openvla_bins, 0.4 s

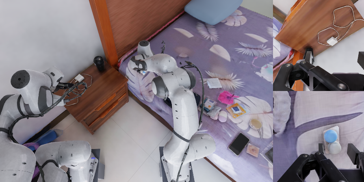R 46 -181 1377, -2 43 90, -78 56 -28, 52. L -415 -21 895, -1 6 100, -100 2 -1, 89. Camera 1135, -1 -51 -86

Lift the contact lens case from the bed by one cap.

128 128 128 128 128 128 149 128 128 128 128 128 128 255
